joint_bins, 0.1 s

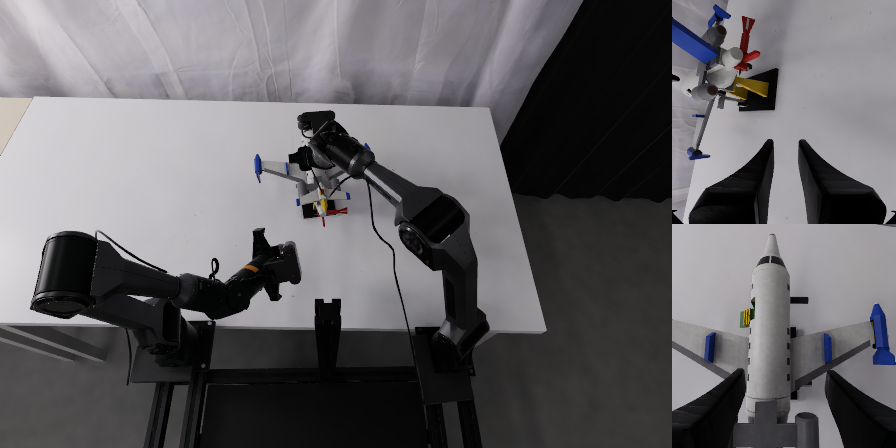R joints 35 115 -101 -18 57 40, 406 -5 182, 49 7 -87, 16 -99 1, 69. L joints -82 76 -18 -87 -41 107, 186 82 116, 72 -33 -60, -68 -21 -70, 20. Camera -191 -29 918, 49 -1 -87, 2 -100 2

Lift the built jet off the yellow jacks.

128 129 127 128 128 129 179 128 128 128 128 128 128 53
